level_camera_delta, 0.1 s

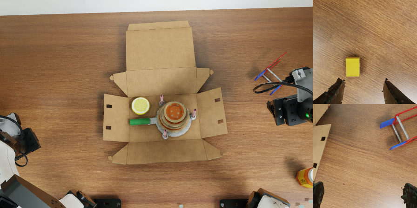R 324 662 261, -16 83 54, 96 2 26, 82. L -433 803 185, -14 94 30, 87 -2 50, 44. Camera 867, -3 93 36, 100 3 0

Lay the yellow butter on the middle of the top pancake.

R500500500500500500499 L480499498499496502501
